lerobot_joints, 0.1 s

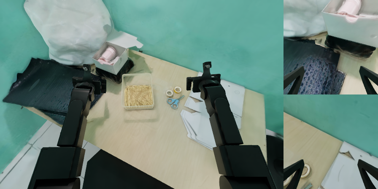R joints -5 9 1 -87 1 1 34, 607 -264 136, 85 -7 -52, 2 -99 17, 99. L joints 5 -8 0 86 0 0 -34, 601 270 123, 84 9 -54, 1 -99 -15, 99. Torso joints 220. Base. Camera 218 27 645, 50 0 -87, 0 -100 0
{"right_j1.pos": -5.3, "right_j2.pos": 8.6, "right_j3.pos": 0.8, "right_j4.pos": -86.9, "right_j5.pos": 0.9, "right_j6.pos": 1.0, "right_j7.pos": 33.7, "right_grip.pos": 99, "left_j1.pos": 4.6, "left_j2.pos": -8.3, "left_j3.pos": -0.1, "left_j4.pos": 85.9, "left_j5.pos": -0.4, "left_j6.pos": 0.0, "left_j7.pos": -33.5, "left_grip.pos": 99, "t1.pos": 220.0, "forward.pos": 0.0, "left.pos": 0.0, "turn_left.pos": 0.0}

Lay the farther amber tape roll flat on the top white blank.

{"right_j1.pos": -5.3, "right_j2.pos": 8.6, "right_j3.pos": 0.8, "right_j4.pos": -86.9, "right_j5.pos": 0.9, "right_j6.pos": 1.0, "right_j7.pos": 33.7, "right_grip.pos": 99, "left_j1.pos": 4.6, "left_j2.pos": -8.3, "left_j3.pos": -0.1, "left_j4.pos": 85.9, "left_j5.pos": -0.4, "left_j6.pos": 0.0, "left_j7.pos": -33.5, "left_grip.pos": 99, "t1.pos": 220.0, "forward.pos": 9.9, "left.pos": -1.4, "turn_left.pos": 0.4}
